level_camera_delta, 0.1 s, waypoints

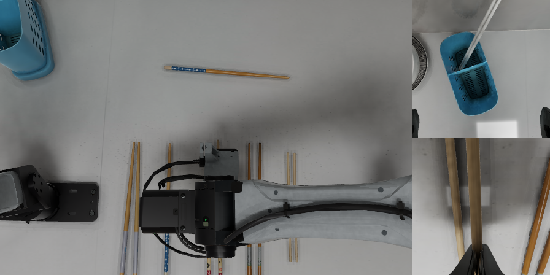R 18 670 -10, 2 100 -2, 100 -2 1, 6. L -341 417 286, 3 89 45, 100 -1 -4, 98. Camera 712, -1 98 18, 100 1 0

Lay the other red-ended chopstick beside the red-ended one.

R498511497502502502496 L500500500
